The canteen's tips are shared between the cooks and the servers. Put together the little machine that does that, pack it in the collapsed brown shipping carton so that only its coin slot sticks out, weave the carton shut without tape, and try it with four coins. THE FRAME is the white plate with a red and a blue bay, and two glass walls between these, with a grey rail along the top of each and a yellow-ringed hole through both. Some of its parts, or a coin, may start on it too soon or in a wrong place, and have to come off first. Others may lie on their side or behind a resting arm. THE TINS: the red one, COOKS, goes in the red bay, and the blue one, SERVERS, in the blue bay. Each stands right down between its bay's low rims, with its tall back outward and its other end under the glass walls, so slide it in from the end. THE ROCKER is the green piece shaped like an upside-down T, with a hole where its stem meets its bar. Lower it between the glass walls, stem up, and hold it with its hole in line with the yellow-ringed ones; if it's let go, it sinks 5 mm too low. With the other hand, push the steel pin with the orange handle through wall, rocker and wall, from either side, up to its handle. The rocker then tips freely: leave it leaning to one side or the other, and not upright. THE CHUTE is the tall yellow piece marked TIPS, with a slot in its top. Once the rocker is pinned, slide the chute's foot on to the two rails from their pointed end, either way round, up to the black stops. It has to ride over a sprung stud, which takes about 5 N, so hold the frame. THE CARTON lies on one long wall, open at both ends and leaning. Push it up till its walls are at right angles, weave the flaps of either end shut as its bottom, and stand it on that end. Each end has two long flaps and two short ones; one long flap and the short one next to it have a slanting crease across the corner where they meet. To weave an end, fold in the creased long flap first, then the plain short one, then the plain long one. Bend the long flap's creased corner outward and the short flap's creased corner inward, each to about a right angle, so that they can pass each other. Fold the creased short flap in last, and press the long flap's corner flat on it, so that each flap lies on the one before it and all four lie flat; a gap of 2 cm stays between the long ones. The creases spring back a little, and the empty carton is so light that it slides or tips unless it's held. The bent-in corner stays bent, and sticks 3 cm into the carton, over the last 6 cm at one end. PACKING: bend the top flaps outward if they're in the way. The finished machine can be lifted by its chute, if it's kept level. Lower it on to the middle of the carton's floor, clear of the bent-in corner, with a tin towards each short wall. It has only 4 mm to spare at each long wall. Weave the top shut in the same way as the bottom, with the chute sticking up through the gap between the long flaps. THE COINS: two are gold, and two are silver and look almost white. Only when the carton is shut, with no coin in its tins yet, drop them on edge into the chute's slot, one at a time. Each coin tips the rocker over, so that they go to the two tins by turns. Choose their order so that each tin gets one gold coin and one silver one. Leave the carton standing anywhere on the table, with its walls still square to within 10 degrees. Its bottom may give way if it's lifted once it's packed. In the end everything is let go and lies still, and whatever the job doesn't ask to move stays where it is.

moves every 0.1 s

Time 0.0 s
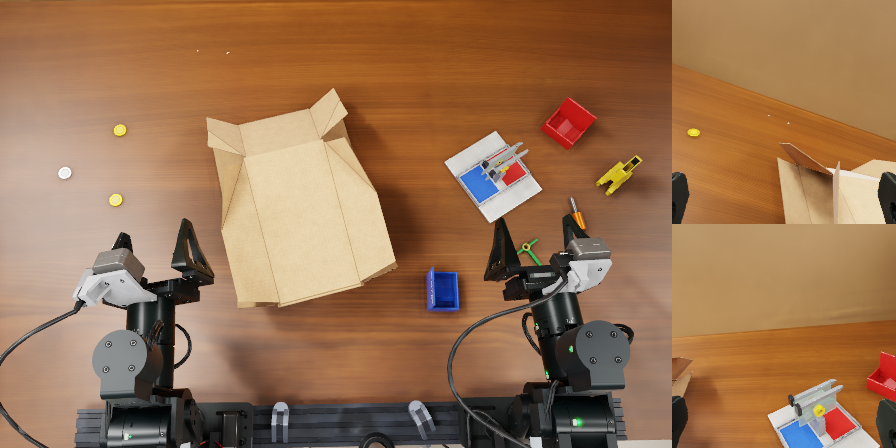C572 R567677313495504600599514504093 L444675311493504600595469508093

R483504496497495493488 L505508510494506496460
R467508493494490486487 L511516520488511491460
R449506488493481477494 L515529528477517486460
R444501487495475471500 L518527529473521483460
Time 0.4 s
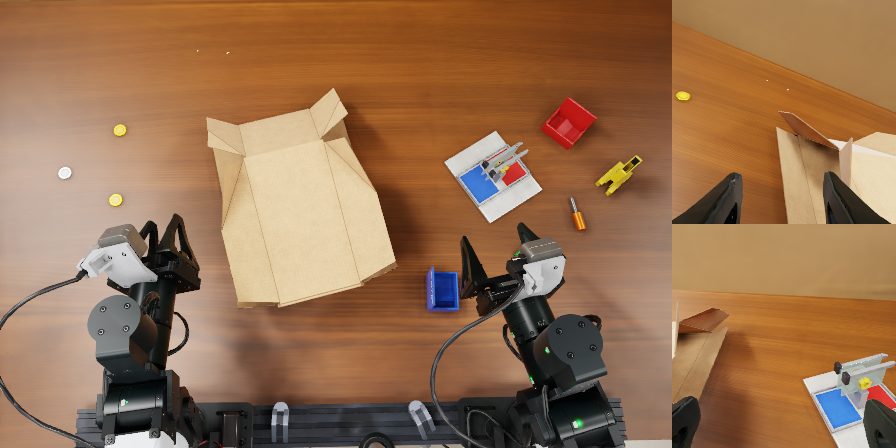C572 R552685310476518595597502524081 L445685317502525597592462508031

R440495485498467469500 L519521529472524482460
R436493484500461470500 L521518528472528482479
R436491484502456472500 L522516528472529481500
R436491484504453474500 L521512529475530481500
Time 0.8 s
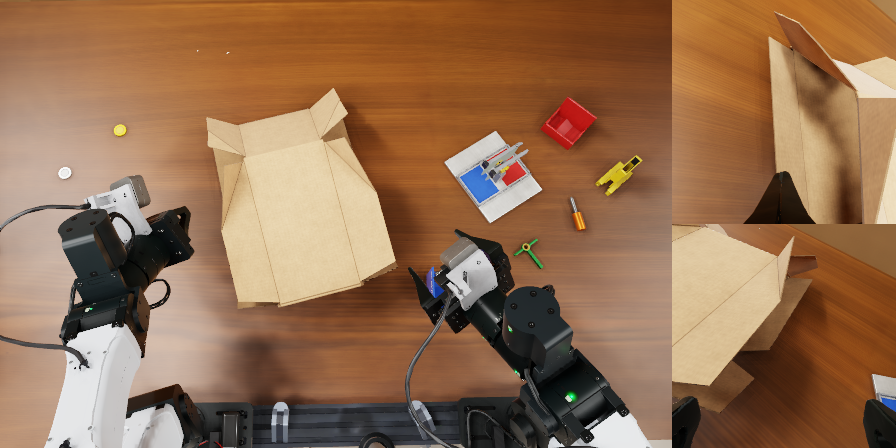C572 R534690305451540577577477560081 L449698325531560573583445510000

R437491483506450477500 L519510531477528481500
R436493481507448480500 L516511534478527481500
R435493480508446483500 L518517536478525481500
R434493480509444485500 L520522539478523481500
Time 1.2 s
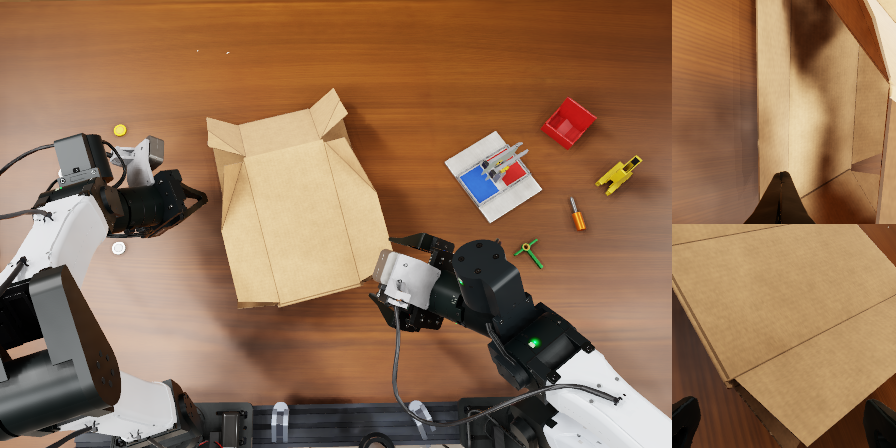C572 R515694301432559545530467589081 L453706333561571535570431518000

R431495480509444488500 L521522533487517487500
R427496480510443492500 L522520526497511493500
R427500481509449496500 L516508513501506496500
R429504482508455498500 L509501508502503497500
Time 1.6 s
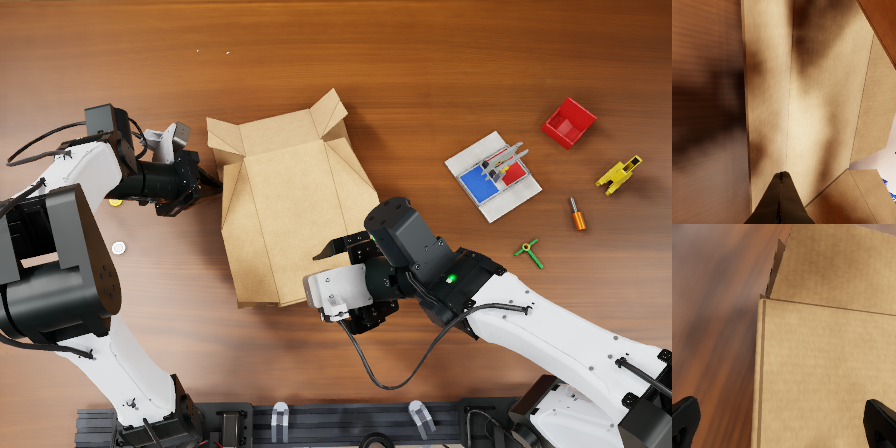C572 R493700295428569506475466591081 L458713339569569521567428518000

R453513489507471501500 L504497507502502497500
R474520497506484503500 L504497507502502498500
R489512500504493503500 L504498506502501498500
R495507496501495501500 L504499504502501498500
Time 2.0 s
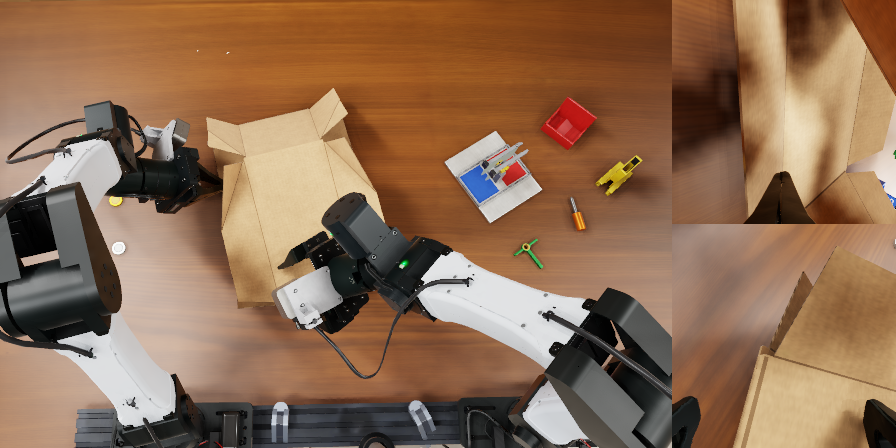C572 R484705295428569498461461584081 L458712340569569521567427517000

R498503494500496501500 L504499503
R497502495500496501500 L503499502
R497502495499497501500 L502499502
R497502495499497501500 L501499502
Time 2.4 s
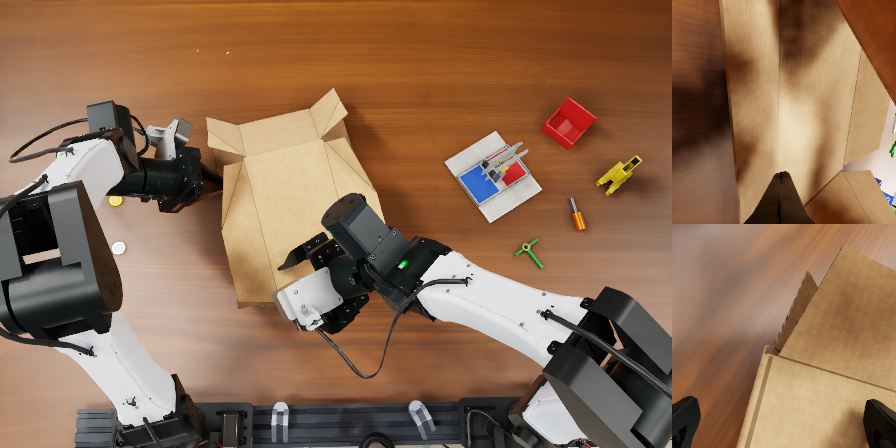C572 R484705295428569498460461583081 L459712340571568521566426516000

R497501496
R498501496
R499501497
R499501498
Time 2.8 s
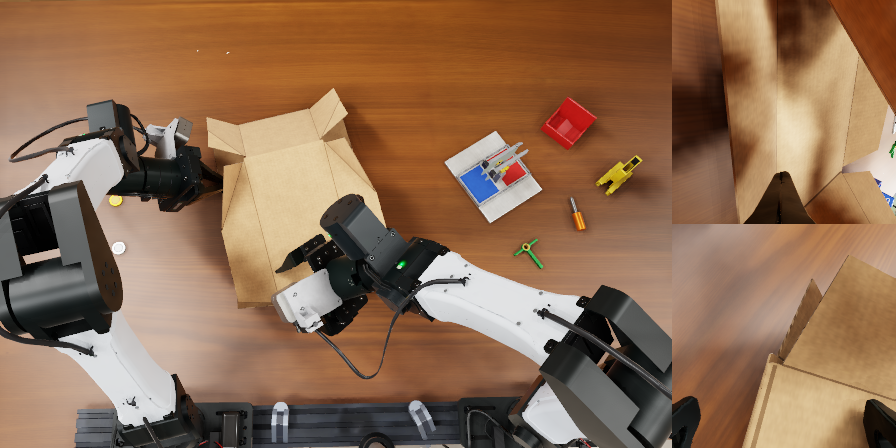C572 R484705294427568496459461583081 L459712340571567521566426515000

hold
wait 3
L506510499499500499500
L513519497498500499500
L505528493497500499500
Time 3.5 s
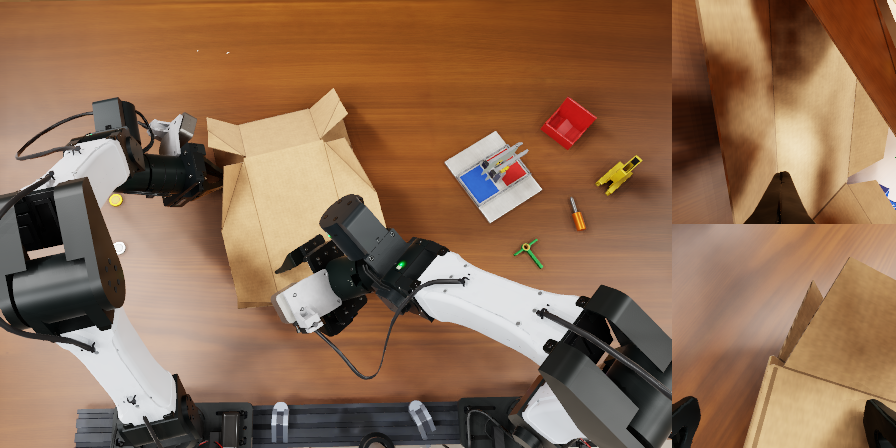C572 R484705294427568496459461582081 L461714343570567523567426511000

L493532486495499498500
L491532489495498498500
L494528494497498499500
L498520494497499500500
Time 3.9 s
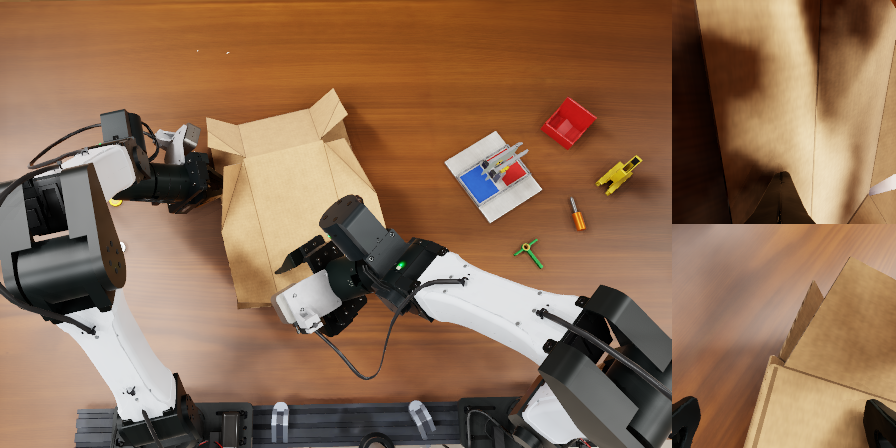C572 R483705294427568496459461582081 L460722343571566523566425512000

L499513490496499500500
R499494515 L498512489495499501500
R497489529501501500500 L497512489495499501500
R492477538 L497512489495499501500
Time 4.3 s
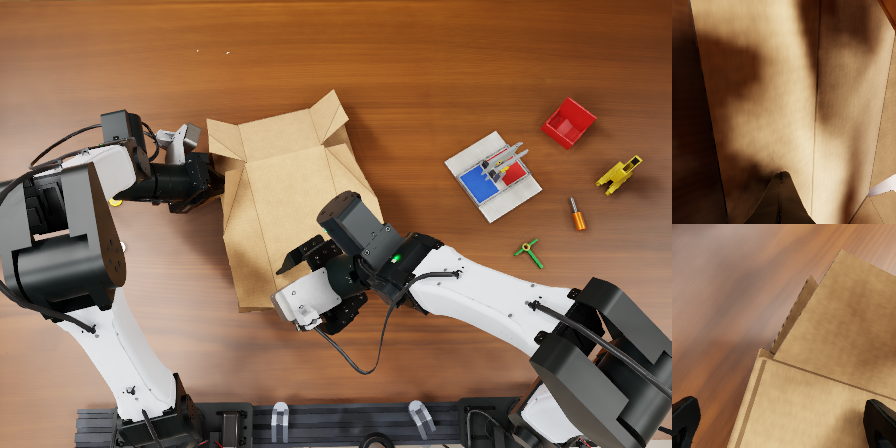C572 R484707295429570493457465583081 L460722343572565523565425511000

R489464545504502503500 L497512489495499501500
R487459545505501505500 L498512489495499501500
R484458551507501506500 L498511489495499502500
R483461557508501506500 L498511490495499502500
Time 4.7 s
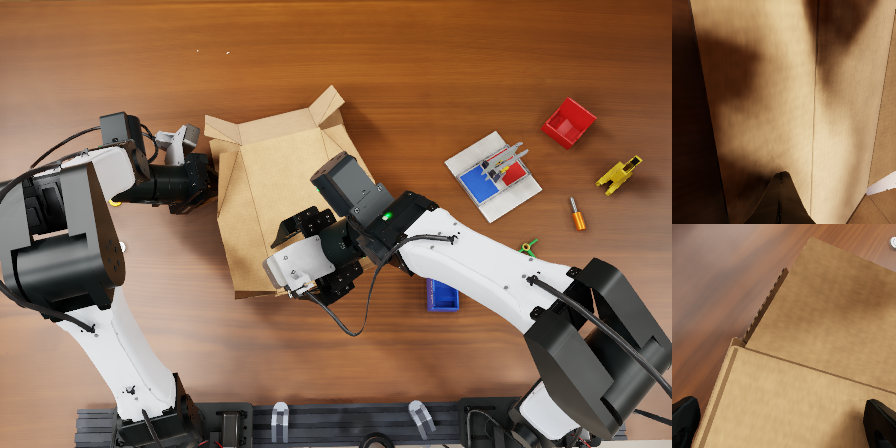C572 R482699304430571489457470585081 L460722343573564524563423511000

R483466561510501506500 L498510491495499502500
R486474562510501504500 L498510491495500503500
R490483559508501502500 L498510492495500503500
R491491551507501501500 L498510492496500503500
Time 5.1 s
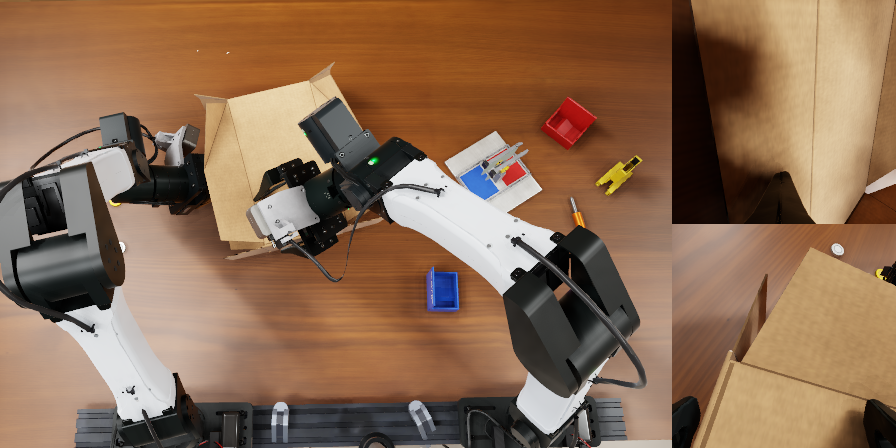C572 R476693319427568492458465584081 L460722343573563524563423511000

R491498543505501501500 L498510492496500503500
R495500529504501500500 L498510492495500503500
R499500519503501499500 L498510492495500503500
R503500512 L498510492496500503500
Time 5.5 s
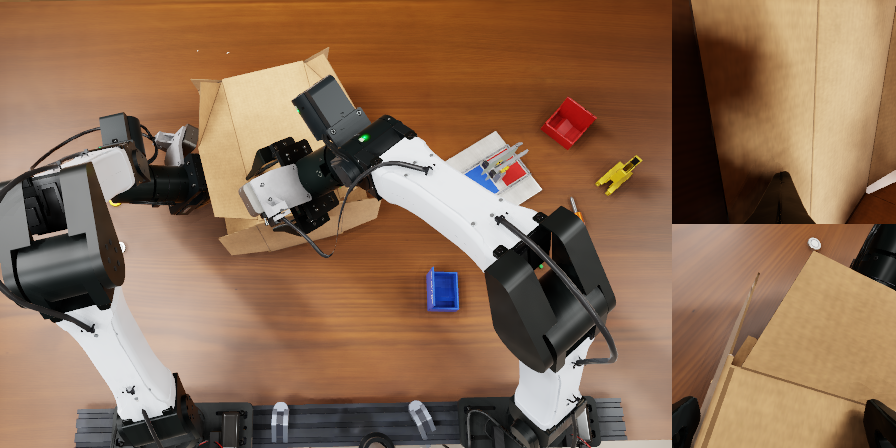C572 R473692325426567494458462583081 L460722343573563524563423511000

R503500512 L498510492496500503500
R503500512 L498510492495500503500
R503500512 L498510492495500503500
R504500511 L498510492496500503500
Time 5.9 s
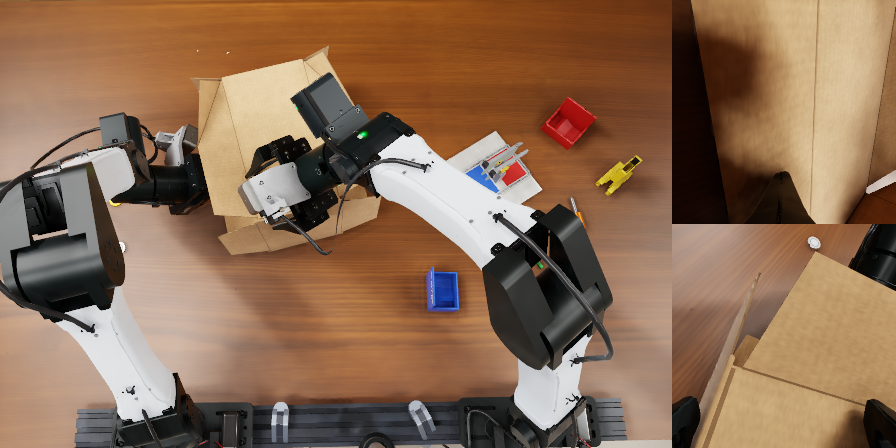C572 R473692326427568494458462582081 L460722343573563524563423511000

R504500509 L498510492496500503500
R503500507 L498510492495500503500
R503500506 L498510492495500503500
R503499505 L498510492496500503500
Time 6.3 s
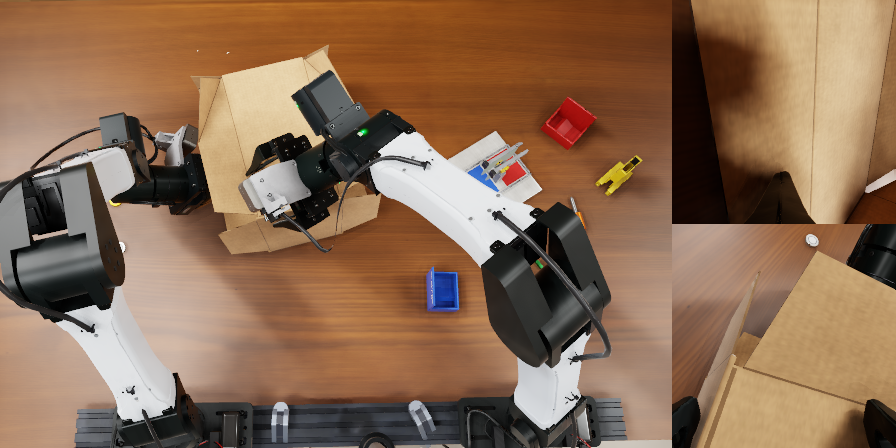C572 R474692327427568494458462582081 L460722343573563524563423511000

R502499504 L498510492496500503500
R501499503 L498510492495500503500
R500499501 L498510492496500503500
L498510493496500503500
L498510492496500503500
R513488492 L483498491498501504500
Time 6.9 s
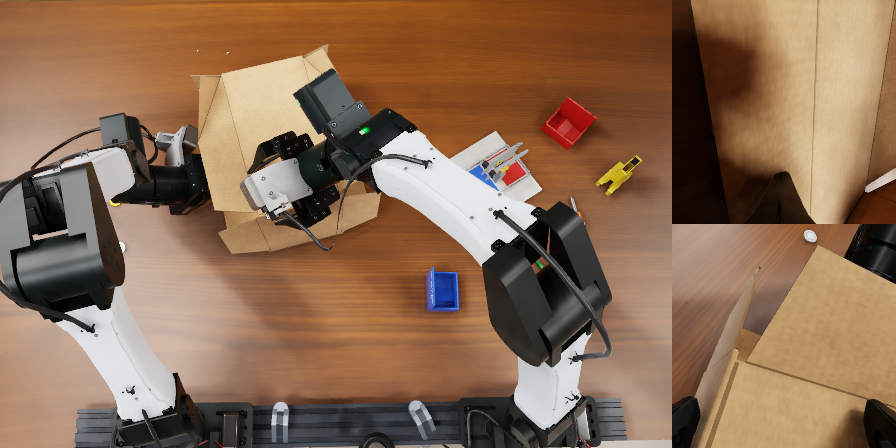C572 R474692328427568495458462582081 L460722343574563524563423511000

R527477484 L469486490500502505500
R535466490489514505500 L448477489501501507540
R533457496479526512500 L434467496505500510540
R524459502471533517500 L439453501512494514537
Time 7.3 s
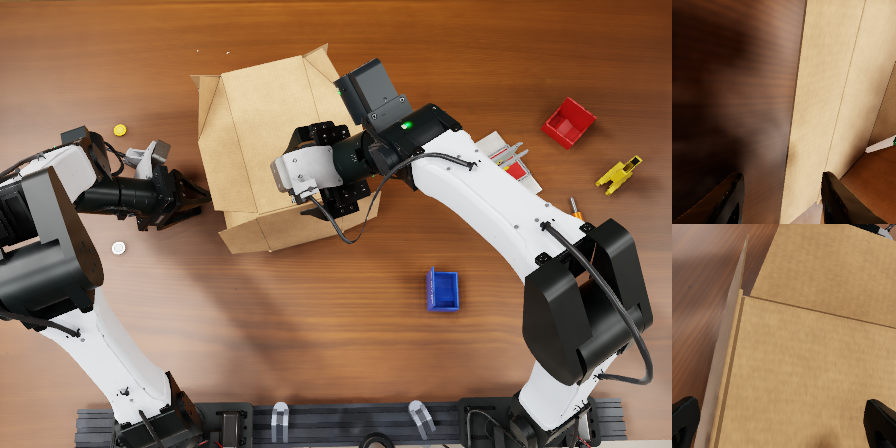C572 R487686332426568505477468592081 L447719334572567518563426523044

R518466502464535519500 L449443500517489518516
R515475501460533521500 L480421503523483516507
R514479500458532522500 L502410506527478513500
R513480499456530524460 L522414501527472507500
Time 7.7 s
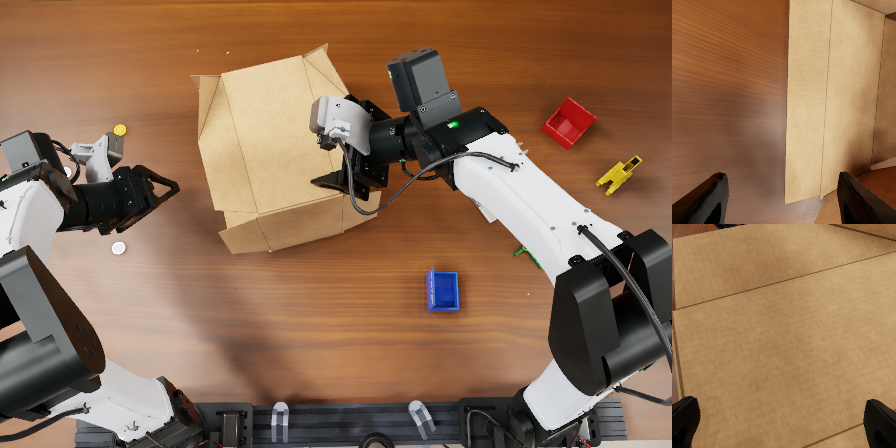C572 R495683340420558518520497598070 L439700333552572546575436517055

R512480499456529525460 L536423494527469501500
R512483499454527526460 L541433487522472493500
R512487498453525527460 L537438486518474487500
R513490499451523528470 L528457500512483488500
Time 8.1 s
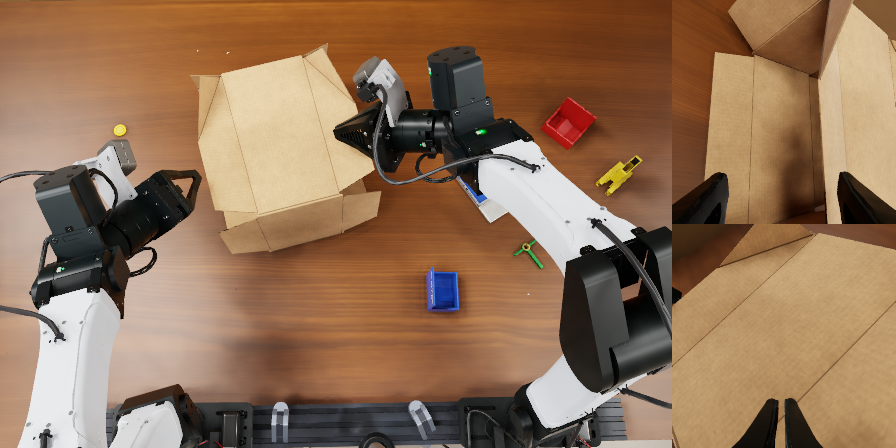C572 R502682347416546529548539578003 L452682330537556574572432516055

R513494499450521529494 L522475511508491490500
R513496501449519530500 L512487511504495493500
R514502501447516530500 L506489505502497495500
R516512504445513531500 L504484503504499496500
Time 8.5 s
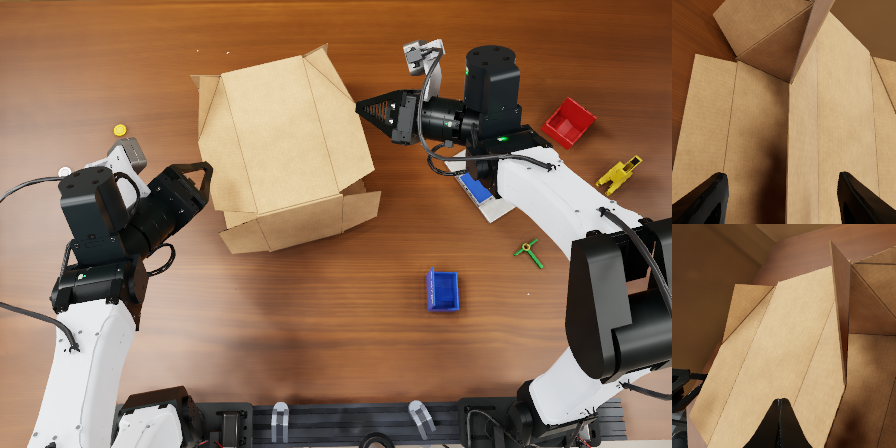C572 R509679355413533537547578542000 L455681332535554577567428520055

R517517506445512531500 L504482503505500497500
R516520507453508527500 L505482503505501498500
R514519508461504523500 L505482502506502498500
R505512498473499516500 L504482502506502499500
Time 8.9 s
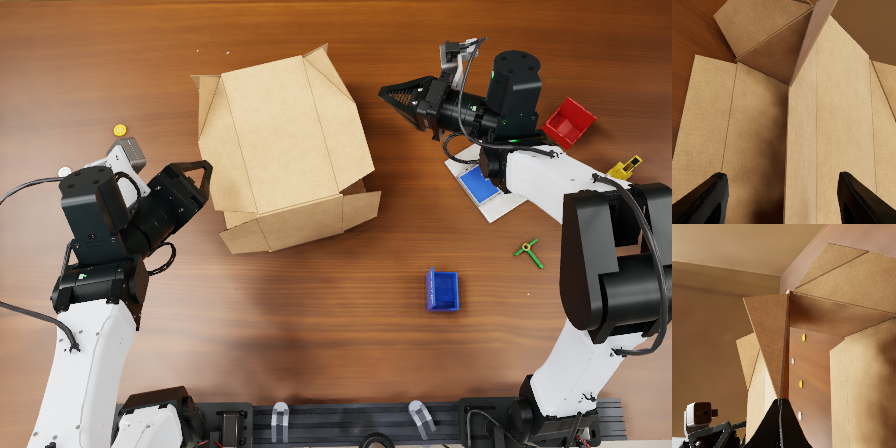C572 R517685363413526541528596500000 L455680332534553578566427520055

R497504491483496510500 L504484502505502499500
R491492487493494506500 L503487501504502499500
R489490487498493505500 L503490502
R490490487500493504500 L502492502
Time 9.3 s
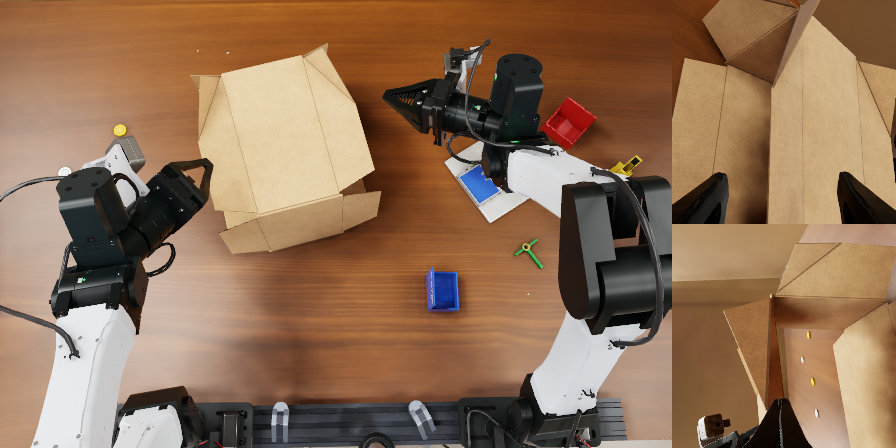C572 R518687363412526540523597489000 L456678332536550579565426517055

R490490487501493503500 L500493502
R492493488501494502500 L500495502
R494494491501495501500 L500497501
R496495494502497501500
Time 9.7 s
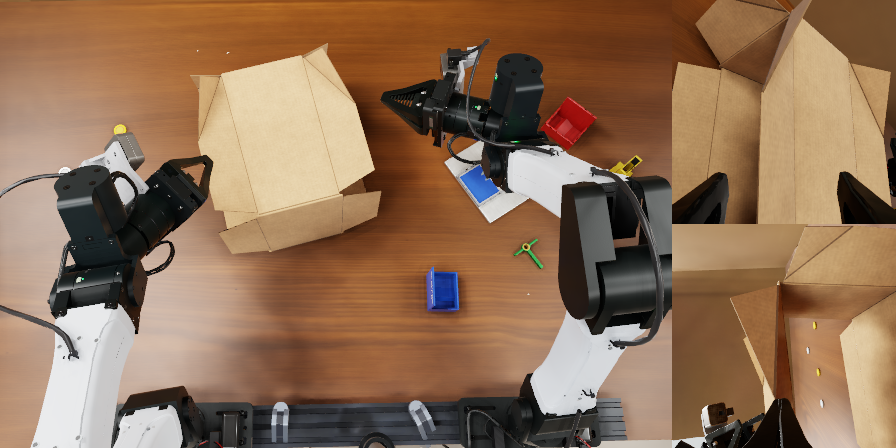C572 R517686361410524536521597489000 L456677333537549579565426516055

R497495496
R497497497
R498498497
R498498497
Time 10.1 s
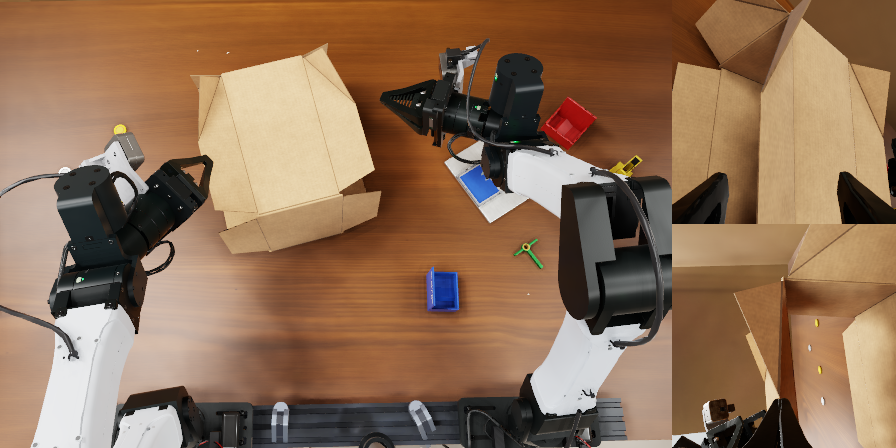C572 R516685360409523535521597491000 L456677333536549579565426516055

R498498498
hold
hold
hold
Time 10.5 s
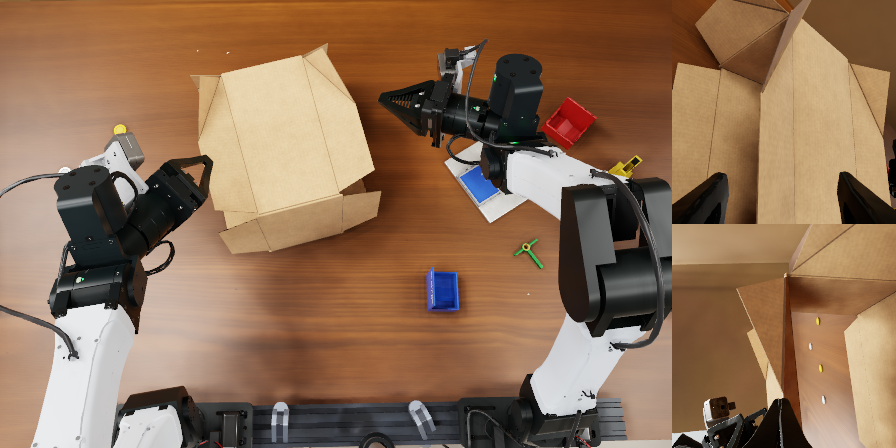C572 R516685360409523535521597491000 L456677333536549579565426516055

hold
L504507511500499500500
L508513522
L508519523497498499500
L505518519496497499500
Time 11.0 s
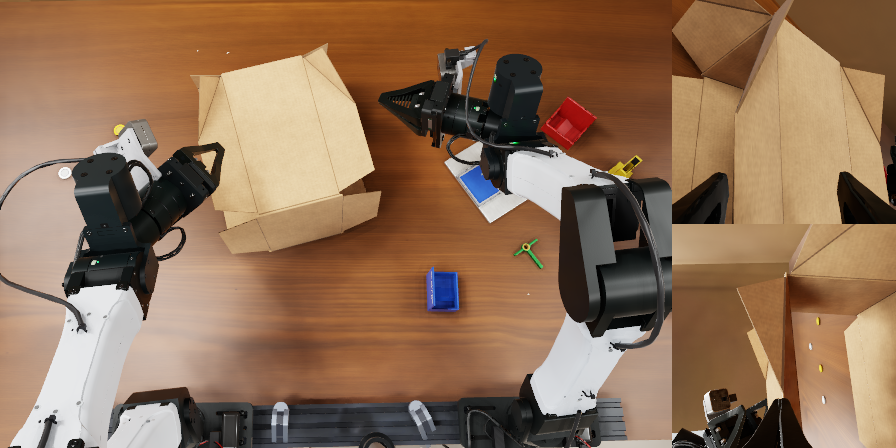C572 R516685360409523535521597491000 L460678339539546580565425512055

L502510516498497499500
L502508515498497500500
L501507509497497500471
L502504503497498500471
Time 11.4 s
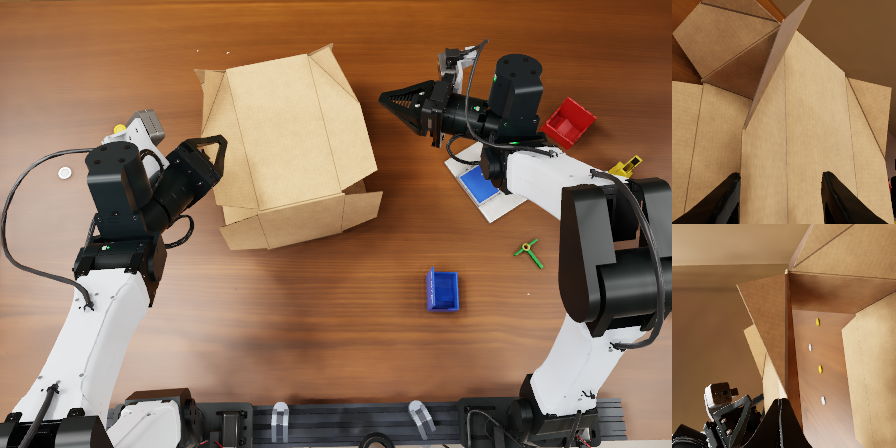C572 R516685360409523535521597491000 L461679342537546580565425512033

L502505501497498499473
L502509499496498499486
L501504500497498500482
L500499500499499500488
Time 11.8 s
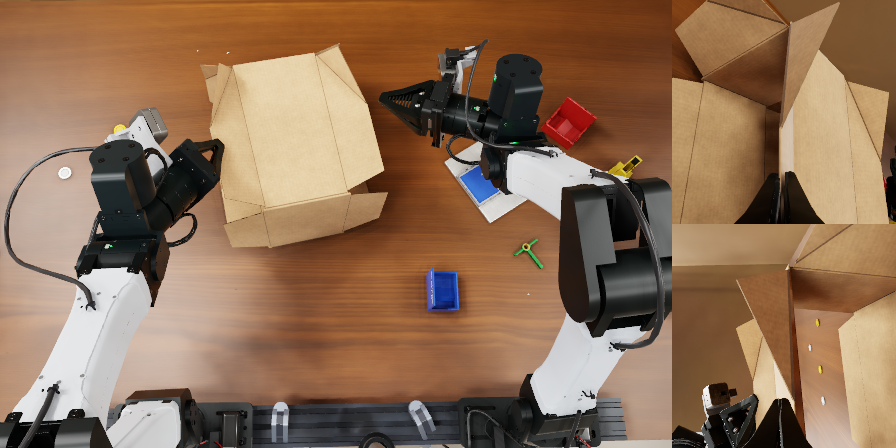C572 R516685360409523535521597491000 L462678343538546581565425513004

L498491502499506501500
L498485503499513501500
L496484510501522501500
L494488516503528501500
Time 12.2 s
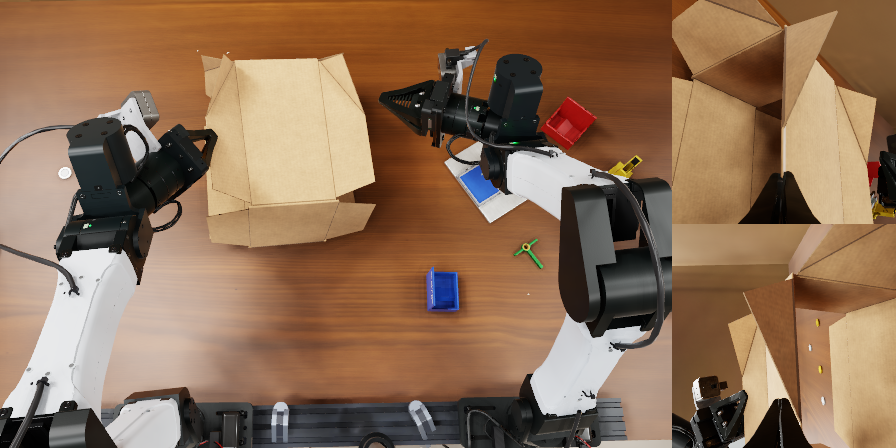C572 R516685360409523535521597491000 L460674345545549575567426508003

L494495519504532501498
L496497518505534500498
L497499517506534500498
L496501518506534500498
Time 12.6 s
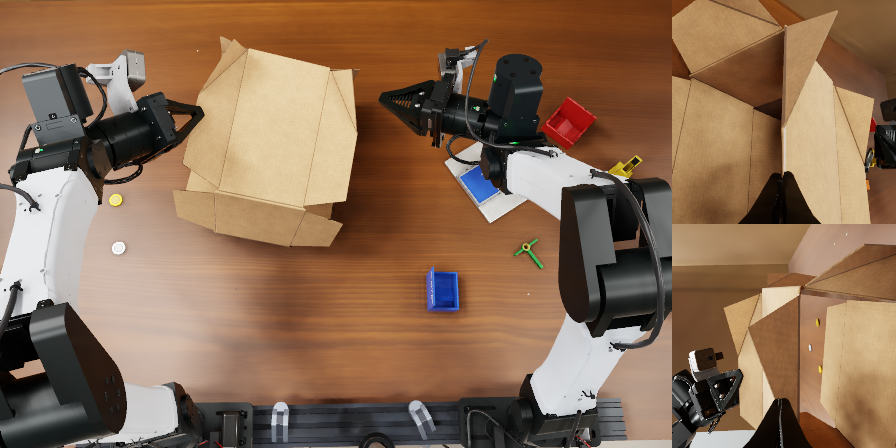C572 R516685360409523535521597491000 L457673351562551560567426493003

L494506518506526499498
L493510519507519499498
L495513510505511499498
L497516503503507499498
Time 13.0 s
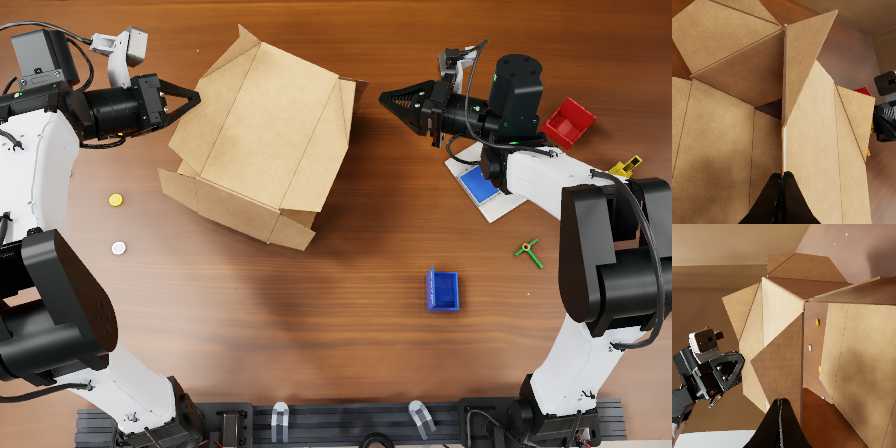C572 R516685360409523535521597491000 L455674357574549546564427475003

L498519499501503499498
L498523499
L500529498497501499498
L503536495493501499498
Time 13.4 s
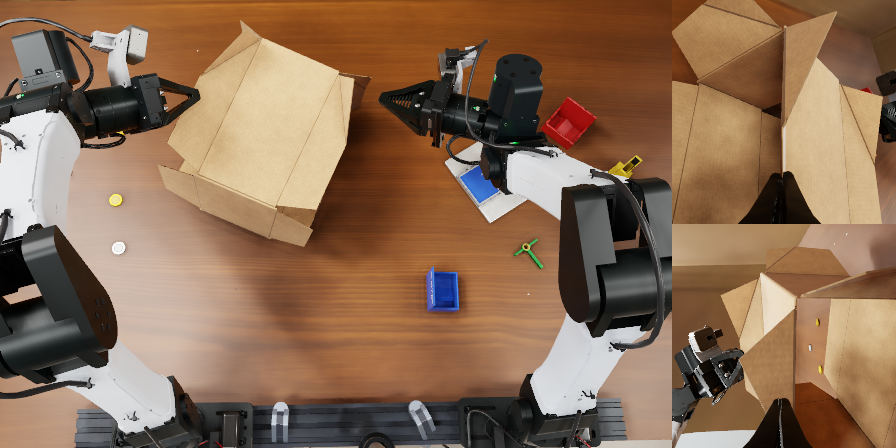C572 R516685360409523535521597491000 L455674358574547548564429471003

L503534493492500498498
L501531492492500498498
L501526492492500499498
L501523493493500499498
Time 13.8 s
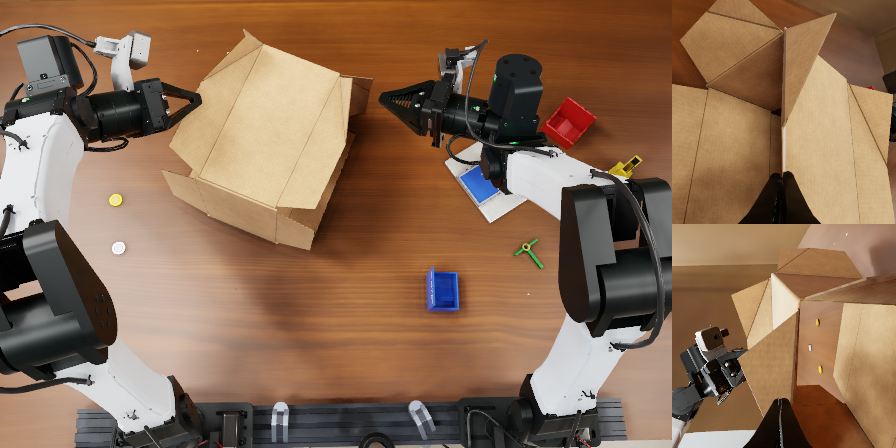C572 R516685360409523535521597491000 L455677358574548548564429472003

L501522493493500499498
L501522493493501498498
L501519494494501499498
L501515495495500499498
